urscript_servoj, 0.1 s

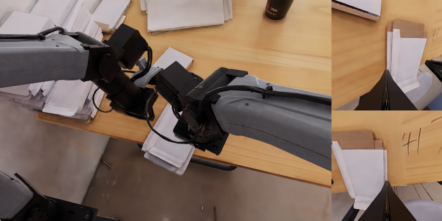R joints 55 114 80 -48 4 71, 237 10 35, 13 7 -99, -26 -96 -11, 0. L joints -23 99 57 -39 19 -10, 273 139 36, 1 -35 -94, -24 -91 34, 0. Camera 40 -10 558, 43 19 -88, 23 -97 -10
servoj([0.9569, 1.9965, 1.3953, -0.8317, 0.0666, 1.2318]) # right
rq_move(255) # right
servoj([-0.3939, 1.7211, 0.9912, -0.6870, 0.3277, -0.1761]) # left
rq_move(255) # left

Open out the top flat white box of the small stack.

servoj([0.9532, 1.9929, 1.3697, -0.8066, 0.0675, 1.2241]) # right
servoj([-0.4121, 1.7365, 0.9846, -0.6614, 0.3229, -0.1927]) # left
